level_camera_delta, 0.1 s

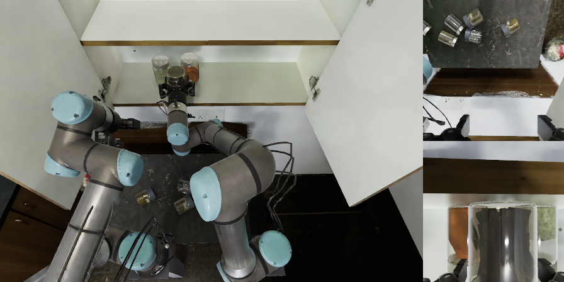R -139 651 750, -10 0 100, -100 1 -10, 88. L -310 650 482, 0 88 47, -100 1 -2, 87. Camera 1432, 1 84 55, 100 -1 0

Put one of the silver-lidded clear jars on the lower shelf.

R504497454
